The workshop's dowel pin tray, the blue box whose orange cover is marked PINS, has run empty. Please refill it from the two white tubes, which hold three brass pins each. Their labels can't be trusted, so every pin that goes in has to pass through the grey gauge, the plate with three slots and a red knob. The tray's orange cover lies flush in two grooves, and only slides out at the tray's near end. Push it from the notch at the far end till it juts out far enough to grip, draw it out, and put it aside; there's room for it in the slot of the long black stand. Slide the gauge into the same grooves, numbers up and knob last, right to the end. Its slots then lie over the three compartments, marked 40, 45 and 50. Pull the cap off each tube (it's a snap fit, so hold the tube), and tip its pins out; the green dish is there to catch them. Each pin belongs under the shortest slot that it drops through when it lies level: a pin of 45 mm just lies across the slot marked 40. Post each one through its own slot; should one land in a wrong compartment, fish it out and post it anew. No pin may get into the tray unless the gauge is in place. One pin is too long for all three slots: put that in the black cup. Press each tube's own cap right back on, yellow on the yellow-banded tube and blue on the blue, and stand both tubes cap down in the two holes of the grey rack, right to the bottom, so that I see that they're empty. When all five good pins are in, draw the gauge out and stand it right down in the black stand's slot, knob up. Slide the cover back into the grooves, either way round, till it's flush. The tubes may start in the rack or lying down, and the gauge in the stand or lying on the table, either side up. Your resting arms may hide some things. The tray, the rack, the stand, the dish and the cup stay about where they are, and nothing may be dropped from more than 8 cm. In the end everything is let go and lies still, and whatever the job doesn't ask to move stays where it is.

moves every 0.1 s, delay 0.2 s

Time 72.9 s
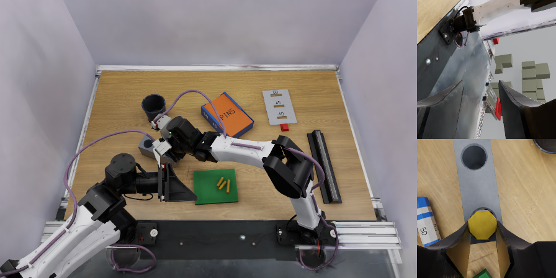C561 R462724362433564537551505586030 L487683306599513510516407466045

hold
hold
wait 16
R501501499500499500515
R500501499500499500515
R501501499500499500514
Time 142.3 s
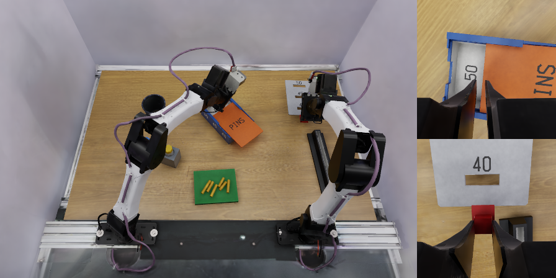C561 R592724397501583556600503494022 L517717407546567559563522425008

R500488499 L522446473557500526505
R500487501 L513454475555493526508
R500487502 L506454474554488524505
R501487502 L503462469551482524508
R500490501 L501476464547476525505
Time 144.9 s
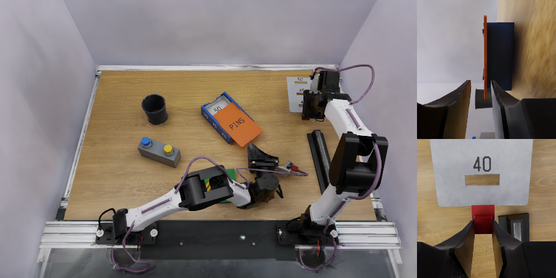C561 R592720397501583556600503494022 L538732368505502600499600498025

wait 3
L500501511
L500502523
L500502530
L501502531
L503502527499503502500
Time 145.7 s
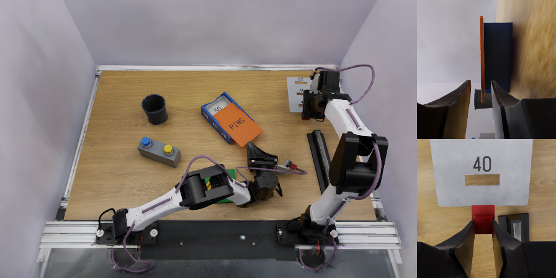C561 R592720397501583556600503494022 L537733373503501600500600499025

L507502523499504503500
L507502517499504502500
L506502514499503502500
L504503508499502502500
L505503503499502502500
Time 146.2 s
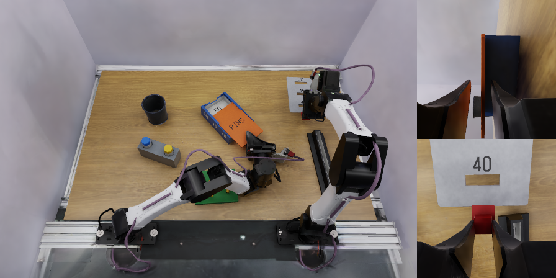C561 R592720397501583556600503494022 L537732383503501600500600499025

L505503501499502502500
L505503500499502502500
L504502500499502502500
L504502500
L504502500
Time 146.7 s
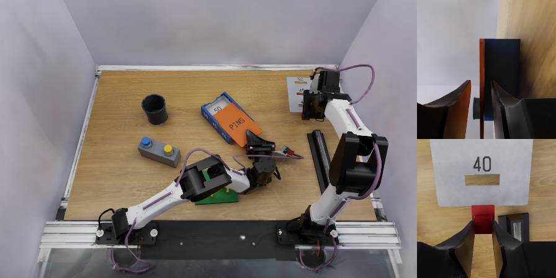C561 R592720397501583556600503494022 L537733384503501600499600499025

L503501499
L502501499
hold
L501500499500501499475
L500500499500500499475
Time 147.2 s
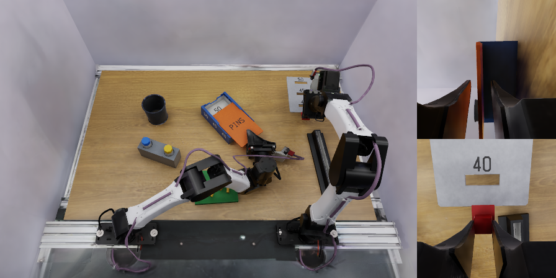C561 R592720397502583556600503494022 L538733384504502600497600498025

L500500499500500499485
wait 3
L505500490500501500497
L511500481500503500497
L516500474
L520501467499501501497
L522501465
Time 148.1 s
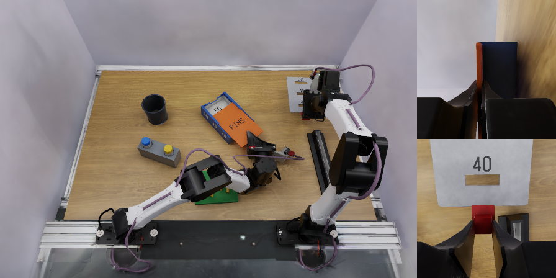C561 R592720397502583556600503494022 L539733382505502600498600498004

L521500468
L515500477500499500497
L509500485
L504500493
L501500497
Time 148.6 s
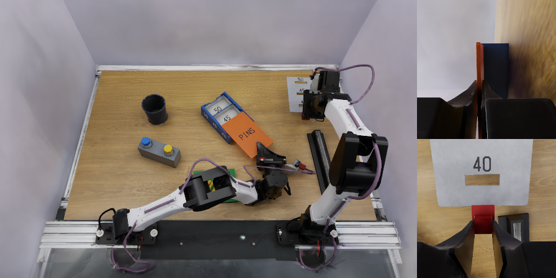C561 R592721397502583556600503494022 L547733371508502600499600498004

L500500498
L500500497
L500500498
L500500498
L500500498
L500500497
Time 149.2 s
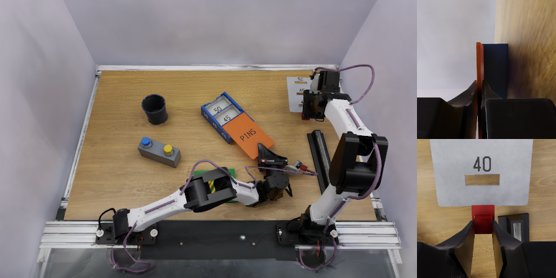C561 R592721397502583556600503494022 L547733370507502600499600498004

L499500498
hold
hold
hold
hold
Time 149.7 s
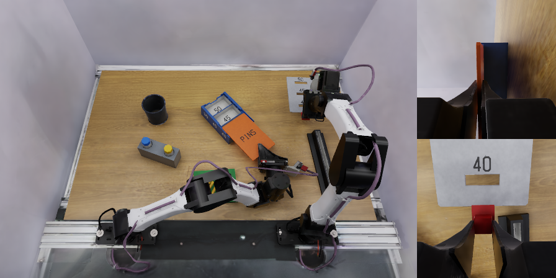C561 R592721397501583556600503494022 L548733370507502600498600498004

L495475503500499501497
L490451505499498502497
L469443517499492503497
L451436529500486501497
L429440542502480498497
L411454551501475499497
L404467549500474501497
L407469543500476501497
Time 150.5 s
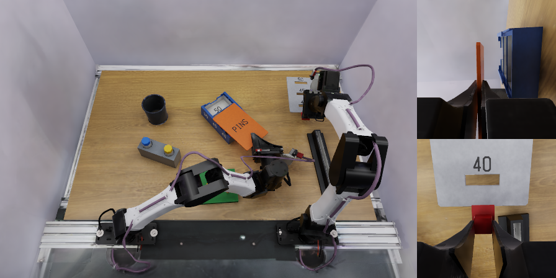C561 R592721397501583556600503494022 L533719379492503600494600496004

R478495481501488497490 L412466536501478500497
R456490461502475494490 L415463532502479499497
R436493438503463492490 L413462531502480498497
R421488429506454492490 L412463531503480497497
R425488428506454494490 L410465530503480497497
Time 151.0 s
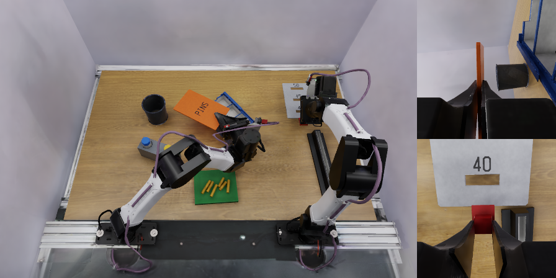C561 R584724387497585553600499507022 L500713396462503592492599493004

R434493430504458495490 L411466530503480497497
R447500439502466496490 L411470528503482497497
R456506443500472497490 L412472527502483497497
R475513462498483498490 L412473526503484497497
R491516480498493499490 L412473525503485497497
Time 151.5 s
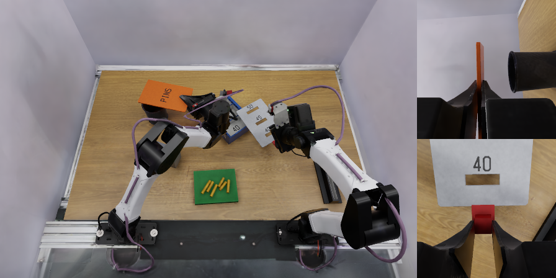C561 R558721363473581552584493554022 L467706411438503578496600493004

R500512492 L414472522504486497497
R500507497 L415469519506486496497
L423467512507488496497
L430466505508489496497
L455469500507494497497
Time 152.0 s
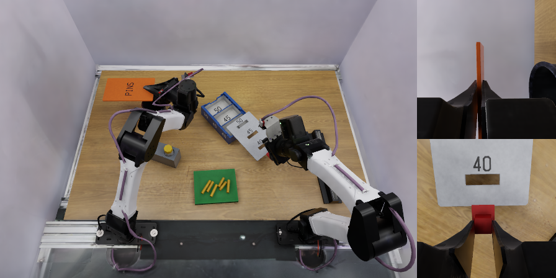C561 R556725358471583548580493559022 L433704420421504561498600491004

L477470498507497497497
L493472499507501497497
L498474500507502497497
L498474500507502497497
L499474500507502497497
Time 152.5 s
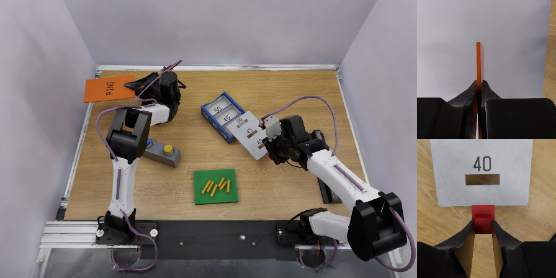C561 R556725358471582549580493559022 L421702420416504554499600491004

L499473500508502498497
L499475500507502498497
L500482500506501498497
L500492500503501499497
hold
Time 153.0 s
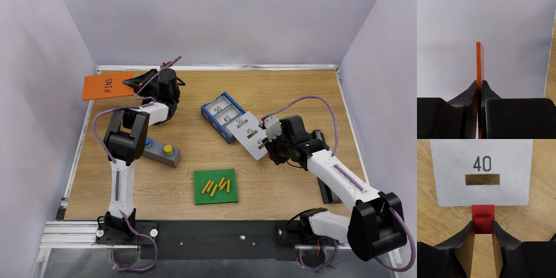C561 R556725358471582549580493559022 L421696420417503555501600496004

L500505501
L500505501
L500505500
L500505500
L500505500
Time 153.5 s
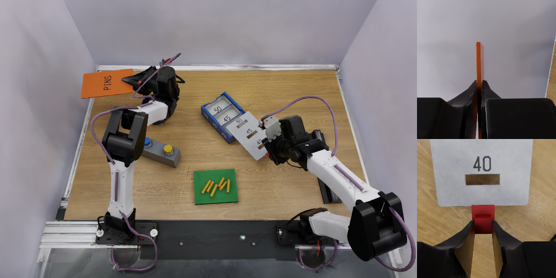C561 R555725357471582548580493560022 L422695420417502556501600498004

L500505500
L500505500
L500505500
L500505500
L500505500
L500505500
L500505500
L500504500
L500504500
L500504500
L500504500
R498507503501499501490 L500504500
R496514505502499502490 L500504500
R497516503 L500503500
R498514502500499501490 L500502500
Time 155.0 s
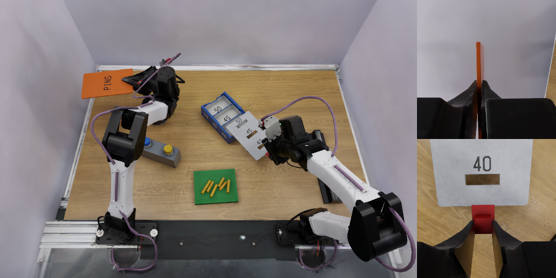C561 R555726358471582549580493560022 L422695420417502556501600498004

R498508502
R498505502
R494505498498500501490
R489505495
R488505494
